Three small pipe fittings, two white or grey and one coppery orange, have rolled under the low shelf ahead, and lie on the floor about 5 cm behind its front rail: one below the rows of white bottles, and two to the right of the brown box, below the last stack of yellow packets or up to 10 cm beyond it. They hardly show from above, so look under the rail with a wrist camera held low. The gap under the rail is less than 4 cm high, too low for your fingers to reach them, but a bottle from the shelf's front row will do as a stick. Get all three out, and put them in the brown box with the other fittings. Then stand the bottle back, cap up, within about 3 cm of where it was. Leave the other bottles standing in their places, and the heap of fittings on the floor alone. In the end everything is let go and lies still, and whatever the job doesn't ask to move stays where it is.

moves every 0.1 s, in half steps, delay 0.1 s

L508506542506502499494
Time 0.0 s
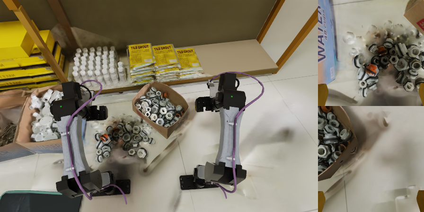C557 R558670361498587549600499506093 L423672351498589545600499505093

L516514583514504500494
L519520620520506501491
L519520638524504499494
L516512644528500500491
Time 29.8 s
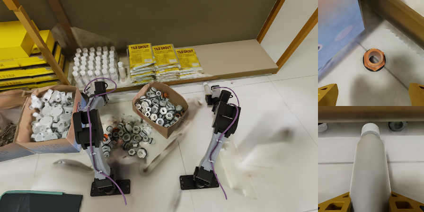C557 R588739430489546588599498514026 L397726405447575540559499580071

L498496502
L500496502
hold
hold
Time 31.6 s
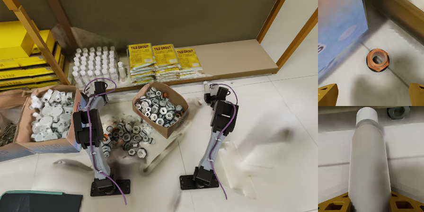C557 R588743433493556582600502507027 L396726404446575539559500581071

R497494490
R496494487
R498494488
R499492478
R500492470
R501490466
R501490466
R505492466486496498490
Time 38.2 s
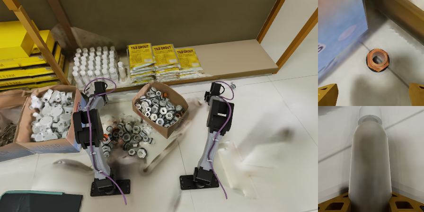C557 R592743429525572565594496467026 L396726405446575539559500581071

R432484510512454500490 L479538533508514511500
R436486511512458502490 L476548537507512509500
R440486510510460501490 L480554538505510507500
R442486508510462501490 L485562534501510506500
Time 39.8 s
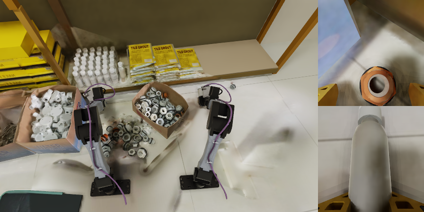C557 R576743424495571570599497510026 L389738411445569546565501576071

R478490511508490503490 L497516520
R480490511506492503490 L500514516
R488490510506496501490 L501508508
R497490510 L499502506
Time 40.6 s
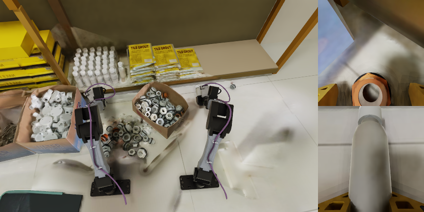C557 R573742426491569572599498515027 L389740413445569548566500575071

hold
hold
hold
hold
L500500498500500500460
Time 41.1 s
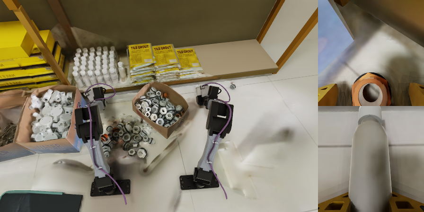C557 R573742426491569572599498515027 L389740413445569548566500575071

L500500498500500500460
L500500498500500500460
L500500498500500500467
L500500498500500500468
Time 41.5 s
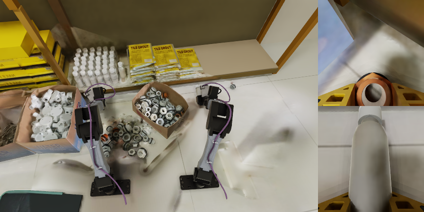C557 R573742426491569572599498515027 L389740413445569548566500575032

L500500498500500500468
L500500498500500500468
L512468500500502500490
L524436499500506500490
L559418498496518499490
L588400494494528499490
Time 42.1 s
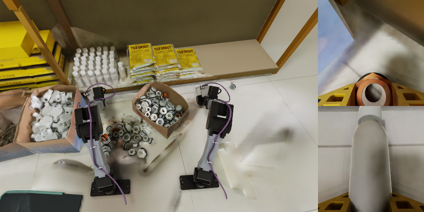C557 R573742426491569572599498515027 L389740413446570547566501575032

L618386497494538499490
L632392495494542499490
L630408484490542497490
L622422477486540498490
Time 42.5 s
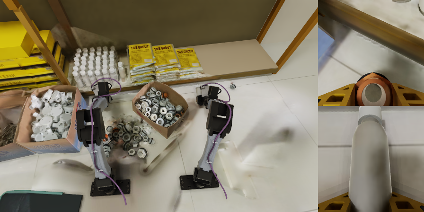C557 R573742426491569572599498515027 L405726414455570555578502562032

R502502500494500499490 L619426475484540498490
R500504498488500498490 L621418477486542498490
R502504498486500498490 L622408479488542496490
R500506498484500498490 L622404477490542497490
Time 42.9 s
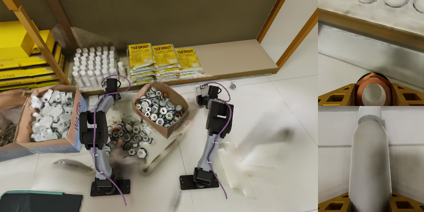C557 R573741426491570571599498514027 L423719413467575557589505545032

R497514493486500498490 L623404475488542496490
R495518491488498498490 L621408471488542496490
R493520505490496499490 L620412467486542498490
R491518521490494499490 L619416463486542498490
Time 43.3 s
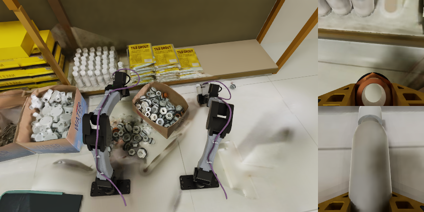C557 R574740426492572569599497514027 L441708414481577560597505525032

R489516537492494499490 L623428461484544498490
R487532536490492501490 L625446461482544497490
R484542538490492503490 L627484462478546499490
R480536556496490501490 L629520462474546500490
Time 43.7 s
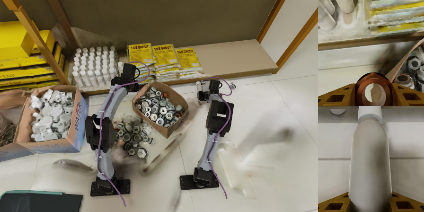C557 R574738430492574567599497515027 L460693413495578563600503504032

R477526575504486501490 L627556462471546502490
R472510593512482500490 L624566463473544502490
R460494607522472499490 L612568468480540501490
R450492624532464501490 L601566474484536500490
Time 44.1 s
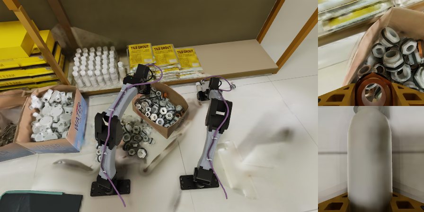C557 R575743431489583555599502517027 L479700410508584554598503482032

R426490619540454500490 L570568480488526498490
R403490613550444501490 L546572488494518497490
R387490611557434500490 L525576492496510497490
R371490607558420502490 L519574493498508498490
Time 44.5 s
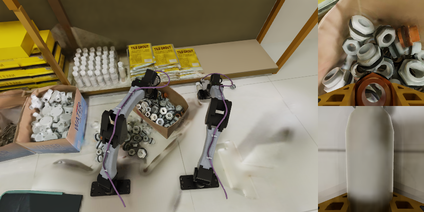C557 R575743431486588546598506520026 L488711408514587548595501470032

R364490606558408506490 L519552497500506498490
R356490603559400511490 L514548490496506499490
R335490595559394514490 L510534485494504501490
R318490587560392519490 L509530483492504501490
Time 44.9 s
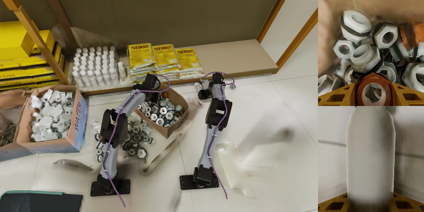C557 R576743431480589541593505536026 L490717410516585550595501469032

R500500500500500500490 L500500500500500500490
R500500500500500500490
R505502505500508502490
R503500505 L507500497
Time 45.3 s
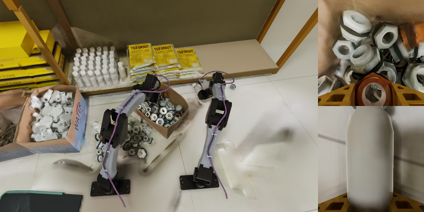C557 R575743431476588540590504544026 L490717410516585550595501469032

R501500506 L507500497
R501500506 L505500497
R501500506
R501500504
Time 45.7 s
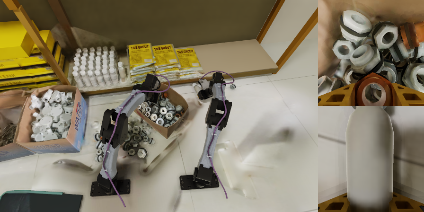C557 R575743431477589540590503544026 L490717410516585550595501469032

R499502506
R499502506
R499502506
R499504506
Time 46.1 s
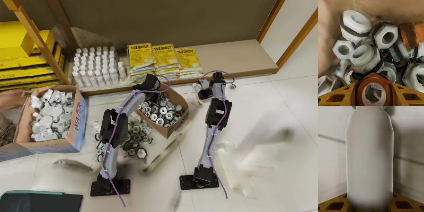C557 R575743431477589540590503543026 L490717410516585550595501469032

R499504508
R499504508
R499504508504502503516 L507510493496502499490
R497502506504500503516 L512518486494504501490
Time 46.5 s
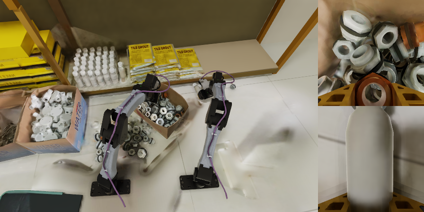C557 R575743431477589540590504543026 L490717410516585550595501469032

R504496503516494504514 L513522482492504501490
R508496489521488507500 L513526482492504501490
R503494478527482508500 L510526483492504501490
R507472479535480507500 L506526485492504501490
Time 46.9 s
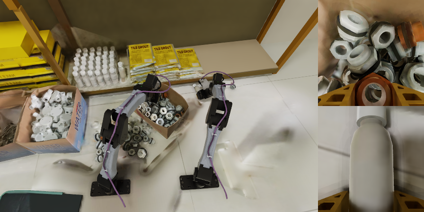C557 R575744434473584548590504544041 L491717409516585550595501468032

R504474484539482510500 L506524485492504501527
R499474490543486512500 L506524485492502501527
R497474495544490516500 L504524486492502501523
R495474495544492518500 L504524486492502501500
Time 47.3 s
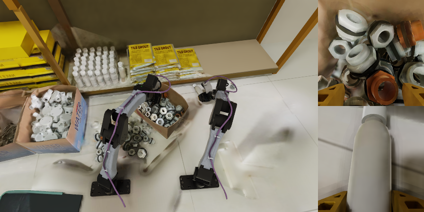C557 R576744432464571560587502549041 L491718409516585550595501468057

R494476497542494518500 L504486486492502501500
R493478495538496520500 L502448488494502501500
R493480495528498514500 L497404490494498497500
R493482493521498511500 L491378491497494493500
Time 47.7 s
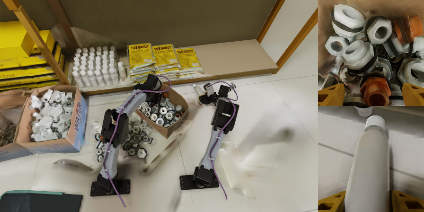C557 R576744433457554572586500551041 L491716408516587547594500467057

R495482493513500506500 L491394480493488481500
R495490489505500505500 L486424468486482472500
R498500486 L488448456479476463500
R499504482 L486432460482472457500
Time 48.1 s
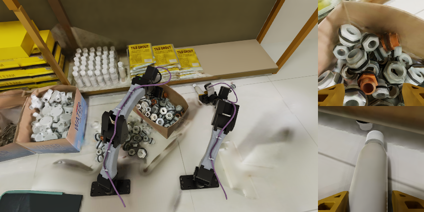C557 R575741435454546576585498552041 L494703407522586546595492469057

R499506482 L483412461489470452500
R498504484 L486400460491468448500
R499496490 L490398460493468449500
R499488496 L495398467496468447500
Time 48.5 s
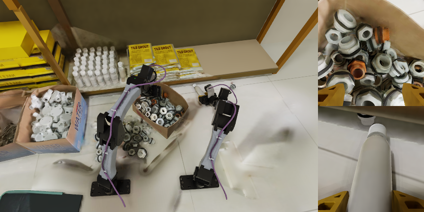C557 R575743433454546576586501552041 L492698402533585542594472483057

R500486498 L496402471496470447500
R500488500 L496402475496470445500
R500496498 L495398477498470445500
R500504498 L497396477500470445500
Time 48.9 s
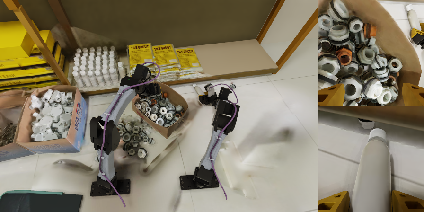C557 R575741433454546576586499552041 L493691397544579542588452499057

R499508496 L497394477500470445500
R499508496 L497392477500470445500
R500508498 L497394479501470448500
R500506498 L495398481501472448500
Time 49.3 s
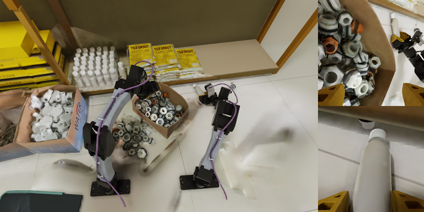C557 R575741433454546576586500552041 L493683394555571545574434513057

R500504500 L494410485504476458500
L493418491505482464500
L492430497508486475500
L490440499509490483500
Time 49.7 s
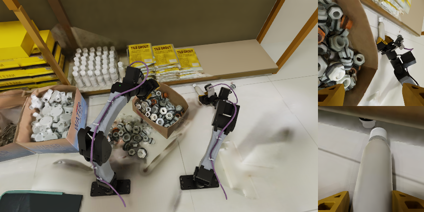C557 R575741432454546576586500552041 L494678391561563548561424523057

L488446498510494487500
L488446496512494490500
L486446496512496490500
L486448496511496492500
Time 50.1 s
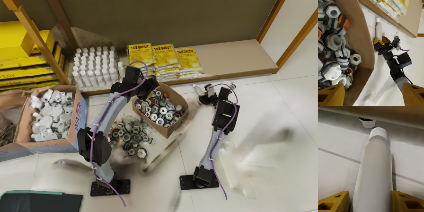C557 R575741432454546576586500552041 L494677392561562549559423525057

L488452496511496494500
L494466497509498495500
L500484500
hold
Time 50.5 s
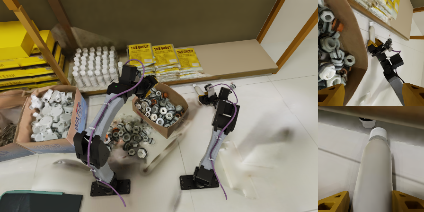C557 R575741432454546576586500552041 L493670391563557553555420521057

L499504504
L499506504
L500506502
L500506502
L500506502
L502506502
L500506502
L500504502
L500504502
L502504502
L502504502
L502504502
L500504502
L502504502
L500504502
R498504500502508498500 L502504502
R496506499503516496500 L500504502
R500506498503518496500
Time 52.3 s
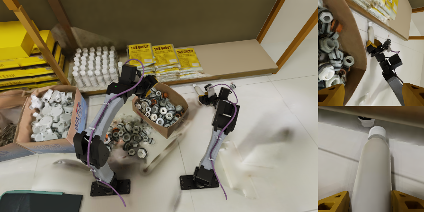C557 R575742432456547576586500550041 L492670391563557553555419521057

R501490504505518497500
R501488504502514498500
R501490504502510498500
R499490504502508498460
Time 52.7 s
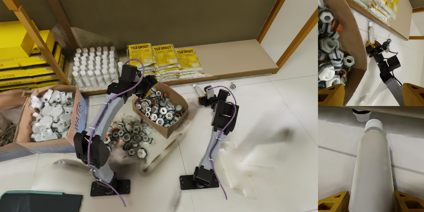C557 R576744431461547579589499545041 L492670391563557553555419522057

R499490504502506498460
R498488502502504498472
R498490502502504500473
R498490502502502500473
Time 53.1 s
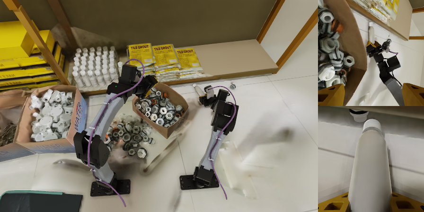C557 R576744432463547580590498543027 L492670391563557553555419522057

R500490502496502497490
R504488503493502495490
R506488503489502494490
R508490503485502494490
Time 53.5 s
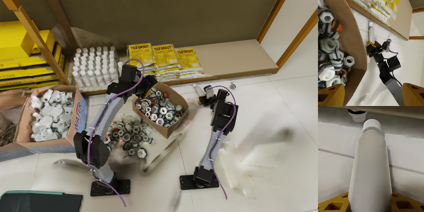C557 R576743432465549580591498541027 L492670391563557553555419522057

R509492509489502494490
R506494513493502495490
R504496513495502495490
R504498517
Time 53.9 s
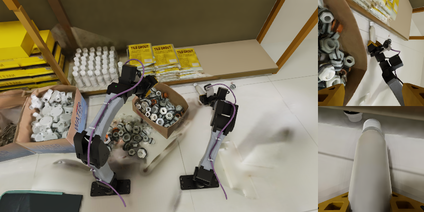C557 R577742433468552579592498539027 L492670391563557553555419521057

R503498519496502497490
R503500519
R500502516
R500504512
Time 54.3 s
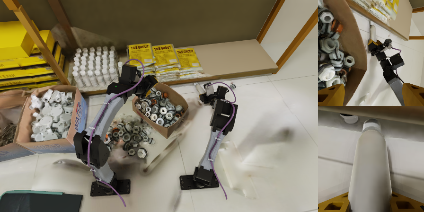C557 R577741434470554579593497537027 L492670391563557553555419521057

R499506510
R499506508
R499506510
R499506510
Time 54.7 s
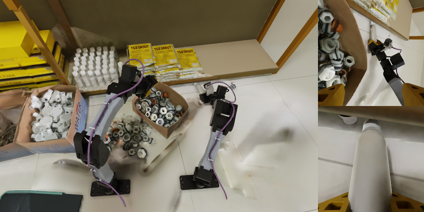C557 R577741434471554579593496537027 L492670391563557553555419521057

R497508508
R494518501
R494520497
R494514497
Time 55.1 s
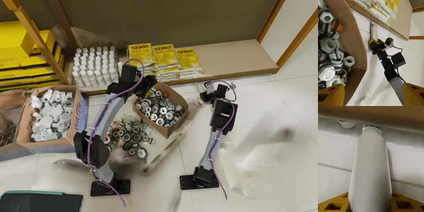C557 R578740436471554579593496537027 L492670391563557553555419521057

R494506497
R496502499
hold
hold
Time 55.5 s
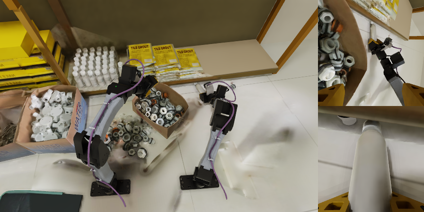C557 R577742436470554578593497538027 L492670391563557553555419521057

hold
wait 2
R500502514
R498504530498496500490
R496506544498494500490
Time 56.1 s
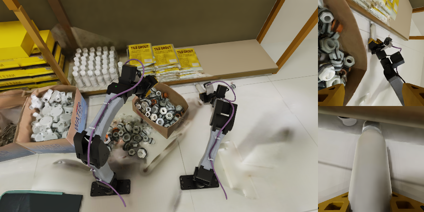C557 R577742437469554578592498538027 L492670391563557553555419521057

R491506547496492499490
R483506548498490500490
R474504551500488500490
R455506530500478500490
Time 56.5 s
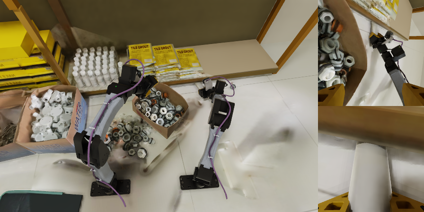C557 R576742447466553578591498541027 L492670391563557553555419521057

R440506508498468500490
R432506482498460500490
R432504470498454498490
R437506463498450498490
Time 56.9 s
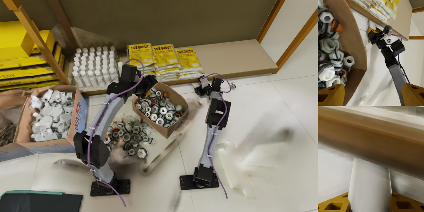C557 R568742450455553572584498554027 L492670391563557553555419521057

R443506463500446498490
R447506462500444498490
R451510459498442500490
R446512442494444499490
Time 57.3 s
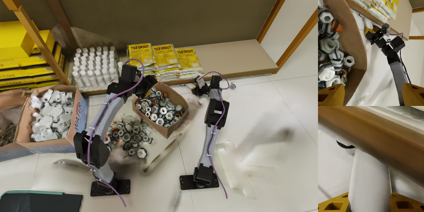C557 R560741448440553560569495572027 L492670391563557553555419521057

R440516423492446501490
R439516406490454503490
R441512405492462503490
R479504424495476505490
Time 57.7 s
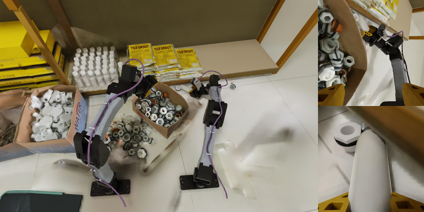C557 R553742441428553545550494587027 L492670391563557553555419521057

R513488439495486505490
R517446440499496508490
R504408428500500512490
R497372421504504515490
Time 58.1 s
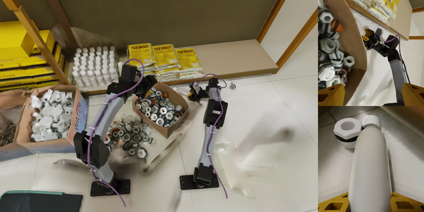C557 R550743432423551538543498590027 L492670391563557553555419521057

R491336438516504516490
R489320448524504518490
R490324446523506520490
R486340439519508523490
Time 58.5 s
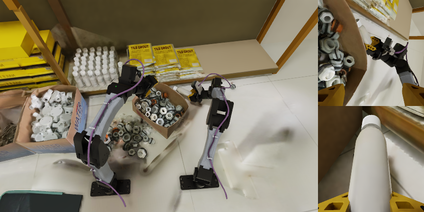C557 R548725422420546540544499590027 L492670391563557553555419521057

R485348435515508524490
R468358431517506525490
R450364426517504525490
R432380422517506525490
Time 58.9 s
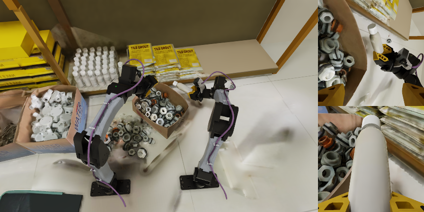C557 R544707412418535545548499588027 L492670391563557553555419521057

R418392424519506525490
R404412424521504523490
R401422429523506524490
R410430439523508522490
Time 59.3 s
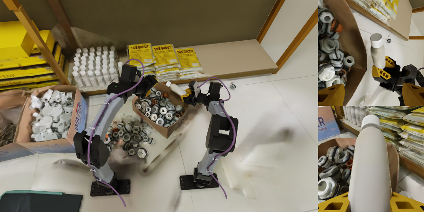C557 R530697398415524547549502587027 L492670391563557553555419521057

R419432446524512518490
R445436464522516513490
R467442477521516511490
R493452493519516507490
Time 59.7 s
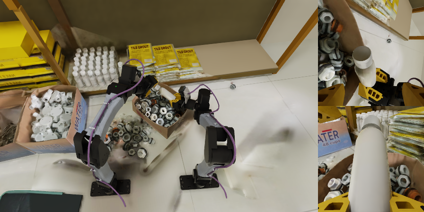C557 R515692389413515547548503588027 L492670391563557553555419521057

R506464499516516504490
R510472499512514502490
R508474497512512502490
R507476495512510500490
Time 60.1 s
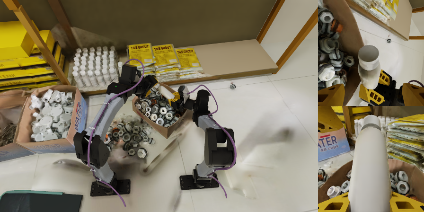C557 R514690389414511550551503586027 L492670391563557553555419521057

R507476493512508500490
R505478495510506499490
R505486497506504499490
R502496500
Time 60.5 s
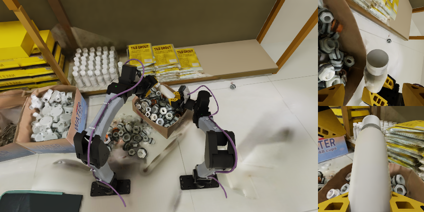C557 R514687388415509552553498585027 L492670391563557553555419521057

R502504500
R500506500
R500506500
R500504500
